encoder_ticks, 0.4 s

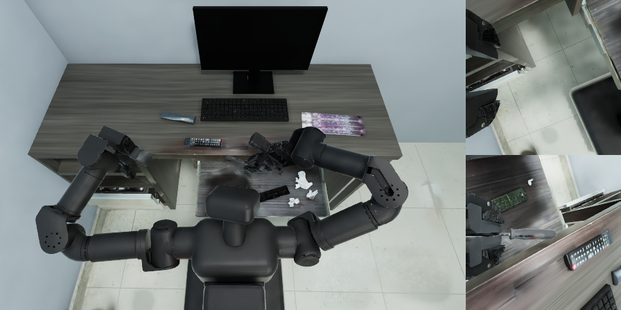R joints 16 -131 -41 -133 -120 38 8, 348 -63 158, 22 53 -82, 92 -39 -1, 5. L joints 134 82 158 -122 14 4 -104, 320 408 173, 0 0 -100, -91 42 0, 44. Camera -148 3 1159, 48 0 -88, 0 -100 0
2234,559,1586,531,687,2475,2141,5,3572,2979,3844,662,2209,2098,869,44

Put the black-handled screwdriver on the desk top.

2438,403,1517,834,895,2407,2391,0,3572,2979,3844,662,2209,2098,869,45
